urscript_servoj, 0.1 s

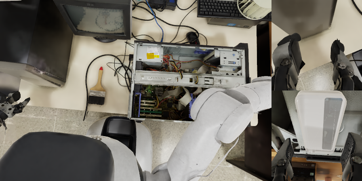R joints 41 -78 -143 -83 -37 -17 -49, 326 -592 208, -7 -8 -99, 100 4 -7, 78. L joints 146 -61 -143 -121 35 -42 -27, 251 452 205, 75 -30 -59, -36 -93 1, 45. Camera 228 -113 1025, 13 1 -99, 9 -100 1
servoj([0.7145, -1.3599, -2.4898, -1.4557, -0.6490, -0.3054, -0.8629]) # right
rq_move(89) # right
servoj([2.5497, -1.0602, -2.4917, -2.1099, 0.6179, -0.7351, -0.4657]) # left
rq_move(160) # left

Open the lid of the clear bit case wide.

servoj([0.6827, -1.2916, -2.4864, -1.3489, -0.6915, -0.3436, -0.9659]) # right
rq_move(90) # right
rq_move(161) # left
